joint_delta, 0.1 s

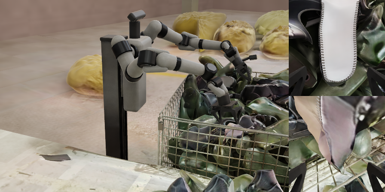R joints 54 147 74 -100 62 47 -42, 585 -262 237, 28 1 -96, 87 -42 25, 89. L joints -48 48 -33 -85 97 45 13, 648 227 308, 63 -36 -69, -9 -92 39, 89. Torso joints 600. Base. Camera 666 -1735 881, -30 89 -34, 95 32 0

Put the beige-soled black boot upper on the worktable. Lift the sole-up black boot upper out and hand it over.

R498511480504526485517500 L498498495503497492498500 B500500500
